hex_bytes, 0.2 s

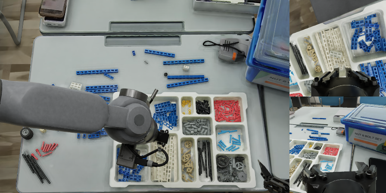R 318 859 193, -23 56 79, 96 2 26, 88. L 40 962 262, 25 96 11, -94 21 28, 14. Camera 997, 0 93 38, 100 0 0

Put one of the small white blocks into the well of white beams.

8008008008008008000007D67EA7867F57F97E5CF6
